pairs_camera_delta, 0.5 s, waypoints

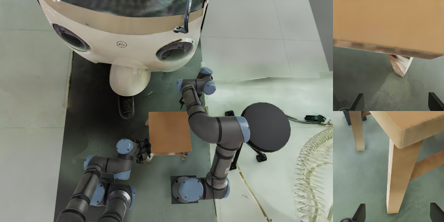R 136 6 1530, -34 79 52, -91 -42 5, 87. L -152 254 1398, 17 27 95, 21 93 -31, 88. Camera 1596, 10 -32 -94

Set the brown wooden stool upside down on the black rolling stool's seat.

R: position x=-32 y=+34 z=+2 rotation rx=-6.1 ry=-1.2 rz=-2.0 grip=-1 | L: position x=+35 y=-1 z=+32 rotation rx=+1.8 ry=+6.8 rz=-13.2 grip=-1
